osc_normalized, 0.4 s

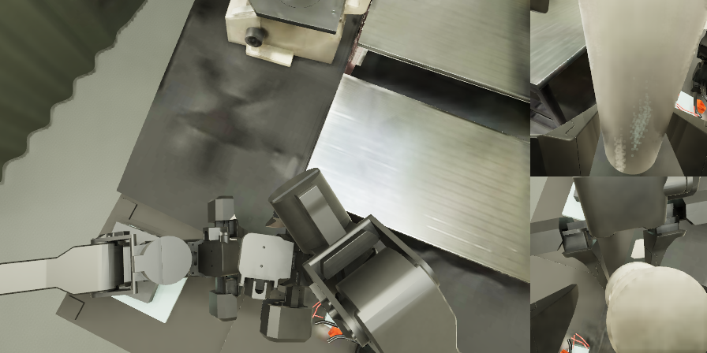R 123 -3 264, -12 43 -89, 98 21 -3, 86. L 122 6 186, 34 -83 -43, -93 -38 0, 41. Camera 140 9 752, 19 7 -98, 33 -94 0

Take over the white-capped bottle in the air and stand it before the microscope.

[0.015, -0.043, 0.021, 0.008, -0.008, -0.060, -0.99, 0.000, 0.000, 0.000, 0.000, 0.000, 0.000, 1.00]
